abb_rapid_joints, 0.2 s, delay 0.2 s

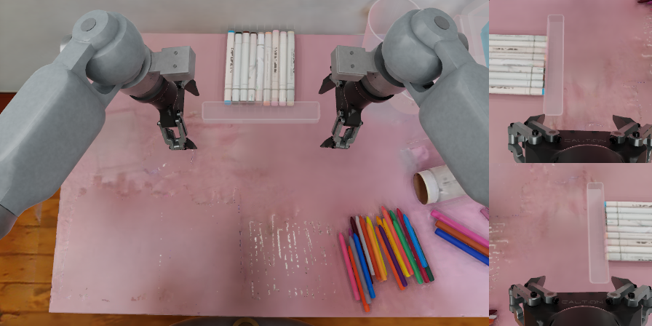R joints -22 59 -16 73 -19 -21 -75, 496 -132 89, 1 34 -94, 100 0 1, 100. L joints 22 -64 16 -73 23 26 74, 493 87 83, -1 -33 -94, -100 1 0, 101. Camera 117 0 1097, 28 0 -96, 1 -100 0
T_ROB_R: MoveAbsJ [-21.5,58.7,-16.5,72.9,-19.1,-21.4,-74.8], vmax, fine, tool0;
T_ROB_R: g_MoveTo 99.6;
T_ROB_L: MoveAbsJ [21.8,-63.7,16.4,-73.3,23.1,26.4,74.3], vmax, fine, tool0;
T_ROB_L: g_MoveTo 100.6;

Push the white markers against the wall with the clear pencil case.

T_ROB_R: MoveAbsJ [-21.7,58.7,-16.5,72.9,-19.1,-21.5,-75.1], vmax, fine, tool0;
T_ROB_R: g_MoveTo 101.0;
T_ROB_L: MoveAbsJ [21.7,-63.7,16.5,-73.6,22.9,26.4,74.4], vmax, fine, tool0;
T_ROB_L: g_MoveTo 100.9;
